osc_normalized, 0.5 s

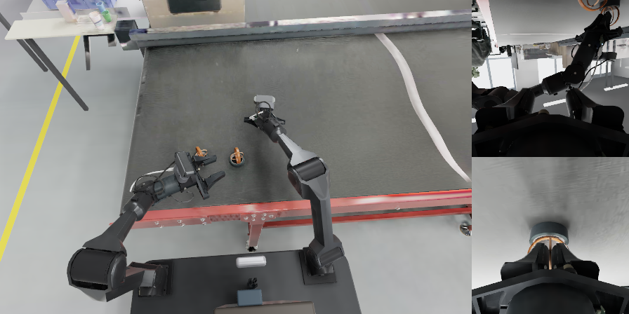R 553 -177 52, 59 -12 -80, 20 98 0, 2. L 277 30 209, 35 -93 -12, 94 35 6, 40. Camera -96 -6 936, 48 -3 -87, -11 -99 -2

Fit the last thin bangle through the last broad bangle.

[-0.007, 0.002, -0.008, -0.002, 0.004, 0.010, 0.53, 0.000, 0.000, 0.000, 0.000, 0.000, 0.000, 0.07]
